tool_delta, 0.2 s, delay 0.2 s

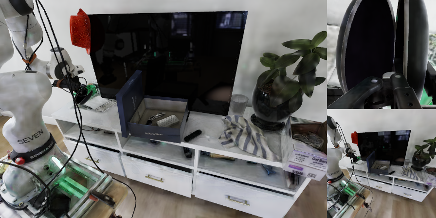R -617 557 1037, -9 96 27, -98 -13 13, 22. Camera 714, -4 57 82, 100 6 0

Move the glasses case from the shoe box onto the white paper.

R433521564500490497478
